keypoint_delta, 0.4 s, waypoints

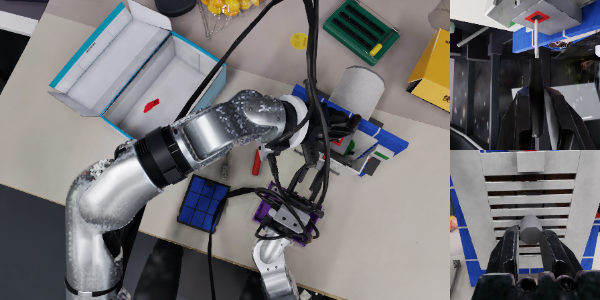R 163 683 165, 49 -23 84, 86 -1 -51, 18. L 171 529 187, 85 52 13, -15 0 99, 12. Camera 807, 0 96 28, 100 0 0

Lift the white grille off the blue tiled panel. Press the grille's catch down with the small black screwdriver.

R499492500516499490485499508 L499475501500502487496501512
